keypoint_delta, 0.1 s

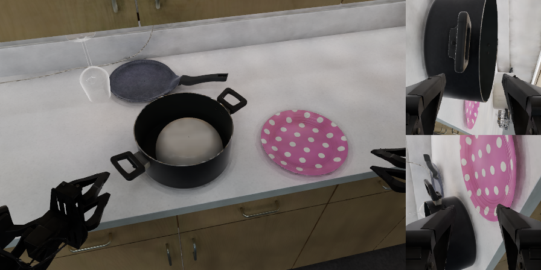R 385 603 450, -49 42 77, 26 91 -33, 39. L -199 582 369, 37 23 90, 15 -97 19, 55. Camera 709, 0 75 66, 100 0 0

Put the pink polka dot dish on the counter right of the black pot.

R502502496500495503500504499 L500500500500495501499504500
